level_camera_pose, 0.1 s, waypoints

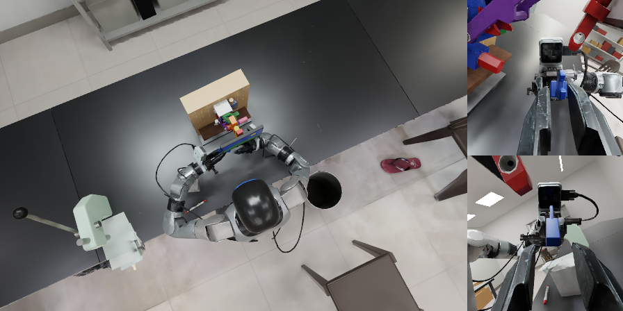R -9 1044 259, -81 -48 -34, -56 44 71, 31. L -47 1021 244, 81 3 59, 55 -42 -72, 13. Camera 1189, -1 98 22, 100 1 0
R498761315419452466444544571031 L488755311581503559555458428013

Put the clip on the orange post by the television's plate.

R496760314419452466444544570030 L488755311581503559554458428000
